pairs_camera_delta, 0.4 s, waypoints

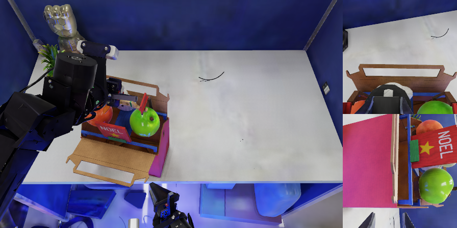R -41 183 622, -52 -59 63, 6 -76 -65, 25. L -141 -70 596, 19 -34 92, 97 20 -12, 24. Camera 846, 0 -52 -85

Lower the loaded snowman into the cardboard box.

R: position x=+0 y=+0 z=+0 grip=+1 | L: position x=+0 y=+7 z=+10 rotation rx=+0.6 ry=+0.1 rz=+0.0 grip=-24
